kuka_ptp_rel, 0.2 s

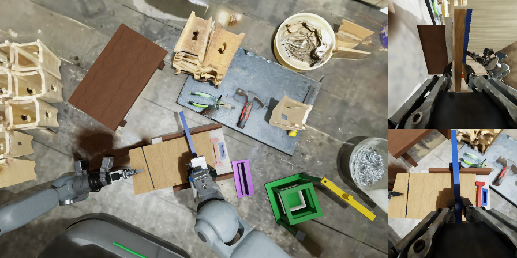R joints -4 43 -72 110 87 -30 33, 393 -64 194, 33 30 -89, 67 -74 0, 14. L joints 69 -55 22 -53 -101 11 70, 277 109 124, 61 -79 3, -1 2 100, 22. Camera 423 -39 1003, 8 4 -100, 41 -91 0

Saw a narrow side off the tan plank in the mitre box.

R: PTP_REL {A1 -0.02, A2 -1.74, A3 -1.25, A4 1.41, A5 -1.13, A6 1.68, A7 -0.38}
R: GRIP(0.0)
L: GRIP(23.1)
